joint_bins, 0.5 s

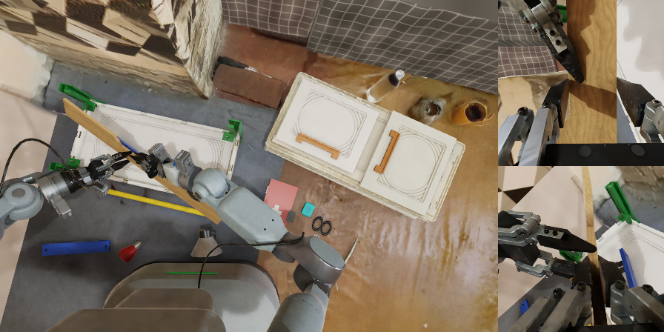R joints -43 67 -31 85 58 -11 -13, 415 186 262, 33 89 -31, 71 -45 -54, 9. L joints 40 -16 38 -97 39 -21 -7, 410 205 254, 46 -70 -55, -39 40 -83, 50. Camera 303 -199 1137, 9 2 -100, 0 -100 -2

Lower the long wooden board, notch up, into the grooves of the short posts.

128 128 128 128 128 128 128 0 129 128 128 127 129 131 126 182
